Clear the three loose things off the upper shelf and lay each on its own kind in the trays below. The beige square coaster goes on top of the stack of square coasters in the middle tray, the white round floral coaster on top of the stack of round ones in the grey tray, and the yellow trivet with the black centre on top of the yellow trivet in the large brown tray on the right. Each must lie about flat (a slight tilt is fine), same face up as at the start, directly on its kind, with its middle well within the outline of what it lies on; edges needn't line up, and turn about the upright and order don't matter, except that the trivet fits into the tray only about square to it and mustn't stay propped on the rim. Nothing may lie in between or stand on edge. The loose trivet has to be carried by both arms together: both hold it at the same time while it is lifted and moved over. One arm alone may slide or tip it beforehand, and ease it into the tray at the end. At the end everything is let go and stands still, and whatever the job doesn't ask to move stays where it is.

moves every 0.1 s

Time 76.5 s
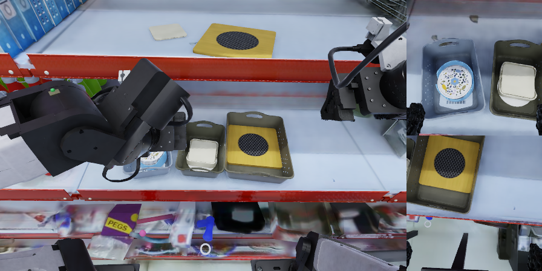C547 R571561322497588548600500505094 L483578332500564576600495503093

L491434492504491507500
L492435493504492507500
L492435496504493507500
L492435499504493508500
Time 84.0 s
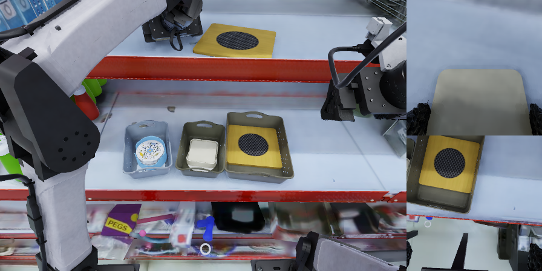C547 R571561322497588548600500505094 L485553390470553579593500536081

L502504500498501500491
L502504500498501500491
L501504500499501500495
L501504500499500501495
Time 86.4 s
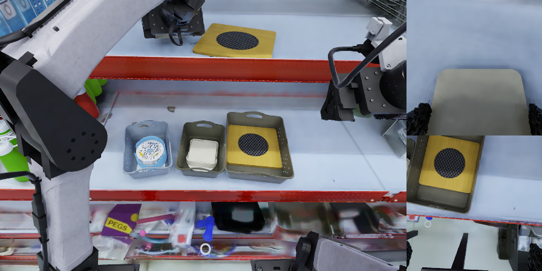C547 R571561322497588548600500505094 L487551384471557577595506531080

L502455458507502497500
L499450451509502496500
L496447448510501495500
L492455459510499495500
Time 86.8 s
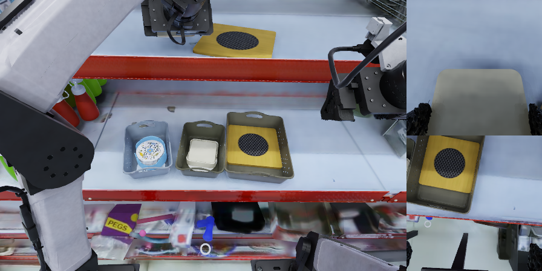C547 R571561322497588548600500505094 L492544371478558578597505524080

L492466461507499496500
L493475460506499497500
L495477462505499498500
L495475458506500497500
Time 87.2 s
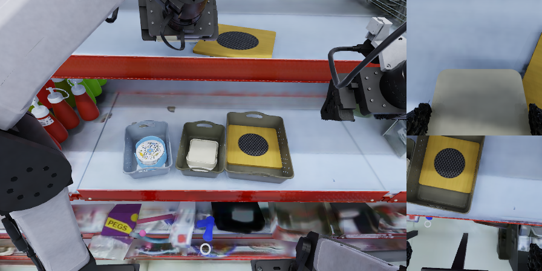C547 R571561322497588548600500505094 L495542360482560578598505518080

L493473456506500496500
L492475458506499496500
L492477456506500496500
L492481456505500496500
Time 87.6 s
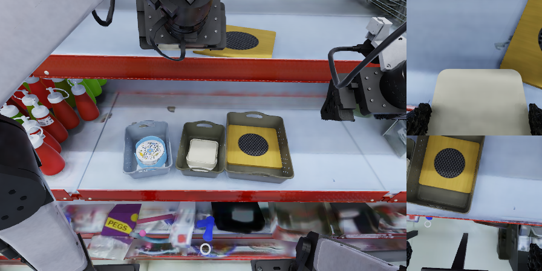C547 R571561322497588548600500505094 L498541347488562578599505511080

L492483460504500497500
L493493465503500496500
L493504470502501496500
L493509475501502495500
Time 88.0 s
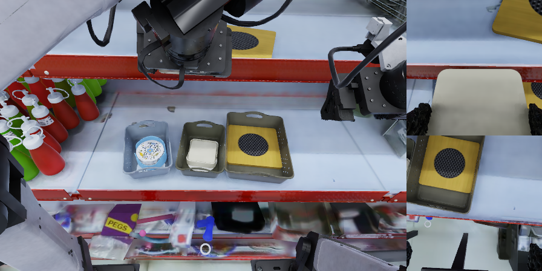C547 R571561322497588548600500505094 L499546335491566575600509505080

L498512484501502493500
L504515493501503490500
L510520498500504489500
L513522501500505489500
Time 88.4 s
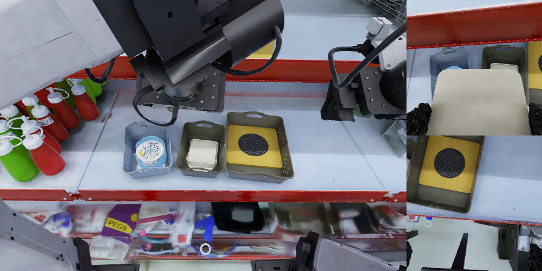C547 R571561322497588548600500505094 L499559330493572569599511500080

L515520504500506489500
L515519505501506489500
L514518508501505489500
L513519509502505489500
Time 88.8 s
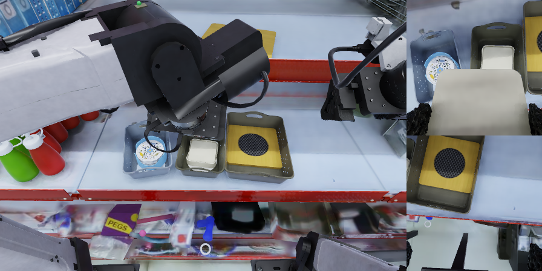C547 R571561322497588548600500505094 L501574329497578563599510493080

L514519511502505489500
L514518512503504490500
L515517514503504490500
L515514515504503490500
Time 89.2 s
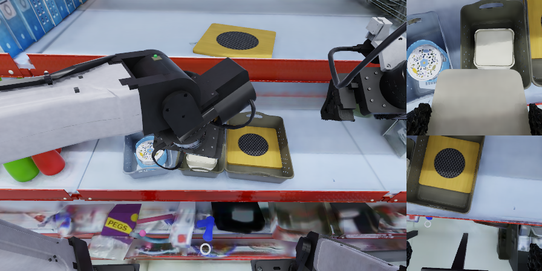C547 R571561322497588548600500505094 L501589330500582557599509488080

L513503514505502490500
L513499514506502490500
L513497514506502491500
L511499514505501492500
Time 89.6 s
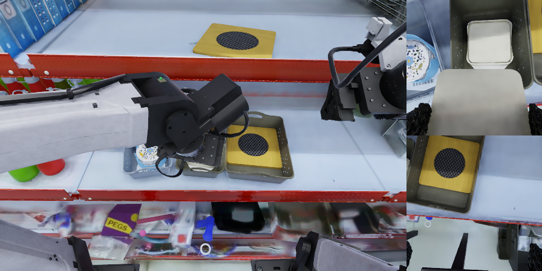C547 R571561322497588548600500505094 L502596330503584555599506486080

L510496514506501493500
L510494513506500493500
L510494513506500494500
L509493513505500494500
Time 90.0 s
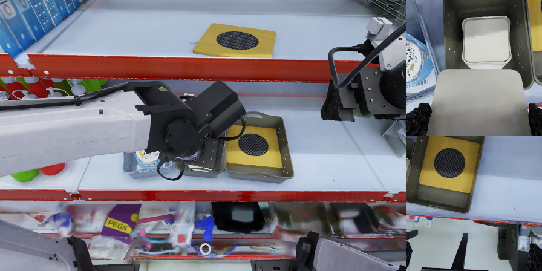C547 R571561322497588548600500505094 L503600331505584554599504484080

L509494513505500495500
L508495512505500495500
L508496512505500496500
L508492512505500496500
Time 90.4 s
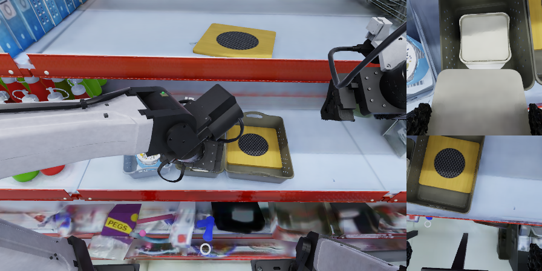C547 R571561322497588548600500505094 L503602331506585553599503483080

L508489512506499495500
L507487512506499495500
L506486511506499495500
L506486511506499496500
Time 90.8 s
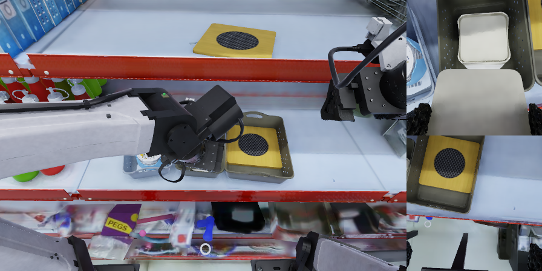C547 R571561322497588548600500505094 L504603331507585553599503483080

L506486511506499496500
L505486510506499496500
L504487509505499497500
L503489507504499498500
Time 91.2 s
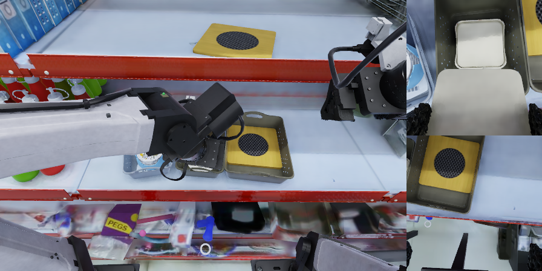C547 R571561322497588548600500505094 L505602333508583555599501483080

L501490505503499499500
L501491504503499499500
L500494502
L500496501
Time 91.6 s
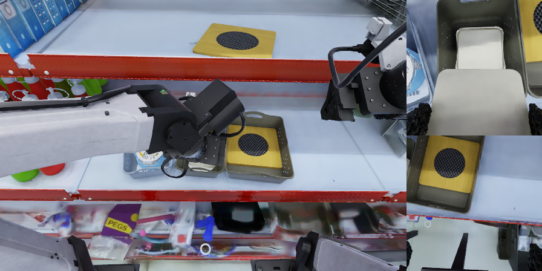C547 R571561322497588548600500505094 L505600334508582557599501484080

L500497500
L500498500
hold
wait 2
L502506510502500499500
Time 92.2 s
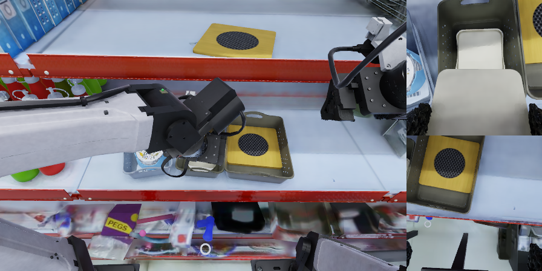C547 R571561322497588548600500505094 L506599335509581558599500484080

L503514521504500499500
L505522532507500499500
L506533536507500501500
L508536532506501502500
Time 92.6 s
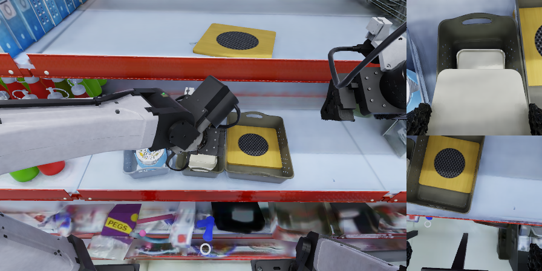C547 R571561322497588548600500505094 L506603344510577563599499486080

L509537532506501501500
L509536531507501500500
L507532524505501501500
L505533516503501501500
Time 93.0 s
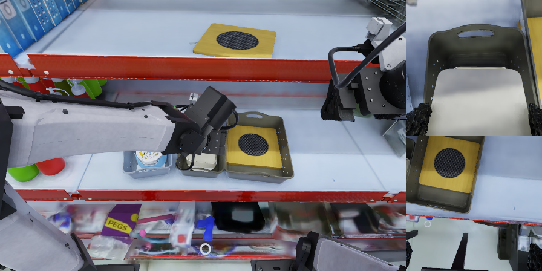C547 R571561322497588548600500505094 L508610352510573568599500486080

L504531511
L501533508
L499531505
L499528502
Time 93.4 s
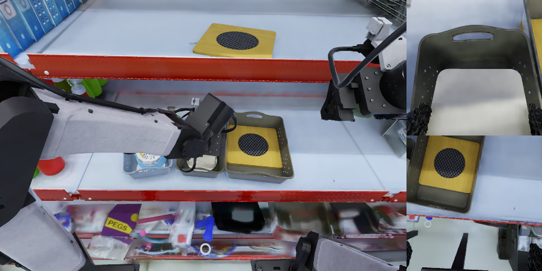C547 R571561322497588548600500505094 L509615355510571570599499486080

L500526501
L499528499
L498529498497501503500
L497529497497501503500
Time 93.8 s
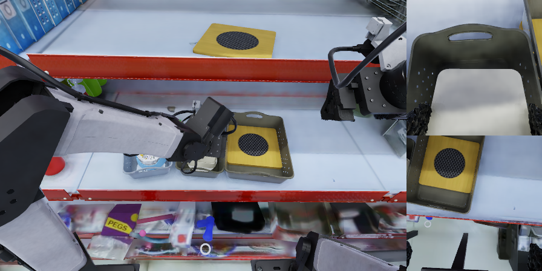C547 R571561322497588548600500505094 L510618356511570570599499486080

L497528497497501502500
L496529496497501502500
L496526496497501502500
L497523495497501503500
